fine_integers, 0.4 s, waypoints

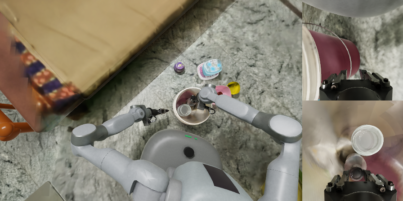R 443 46 159, 1 1 -100, -7 100 1, 33. L 309 209 134, 34 -62 -71, -34 62 -70, 30. Camera 213 280 1305, 11 5 -99, 33 -94 -1
44258,4603,15949,-1054,31334,126,3305,30898,20887,13388,-6815,26524,-10921,3032

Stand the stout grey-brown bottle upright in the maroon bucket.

44155,4718,13836,-1111,31344,106,0,30879,20851,13403,-6817,26517,-10920,2994
